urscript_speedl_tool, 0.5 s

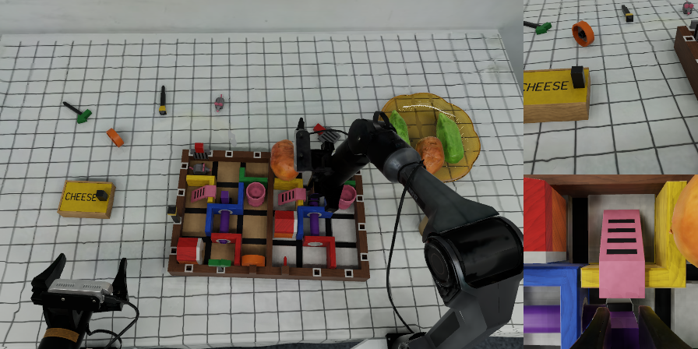R 121 784 327, -31 95 -3, 2 3 100, 15. L -290 733 160, 4 37 93, 100 5 -7, 102. Camera 866, 2 91 42, 100 -2 0

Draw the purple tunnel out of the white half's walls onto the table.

speedl(in_tool([0.000, 0.028, 0.000, 0.00, 0.00, -0.01]), a=5) # right
rq_move(255) # right
speedl(in_tool([0.000, 0.000, 0.000, 0.00, 0.00, 0.00]), a=5) # left
rq_move(0) # left
